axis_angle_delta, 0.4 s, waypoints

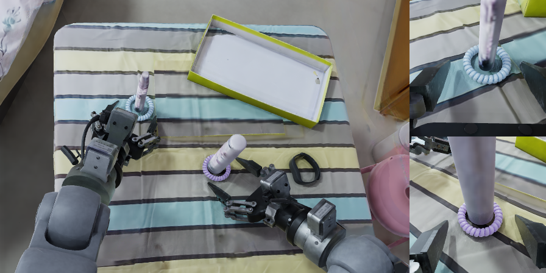R 372 -22 16, 67 54 -51, 63 -78 0, 75. L 497 144 18, 79 -35 -50, -40 -92 0, 75. Camera 140 201 850, 34 -21 -92, -8 -98 19

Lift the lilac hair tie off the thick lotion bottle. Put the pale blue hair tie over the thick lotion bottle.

right position: 1.1 0.9 -0.8; rotation: -0.38 -0.87 0.31 0.9; gripper: 4.5
left position: 1.1 -0.9 -0.8; rotation: -0.26 0.81 -0.53 0.2; gripper: 4.4
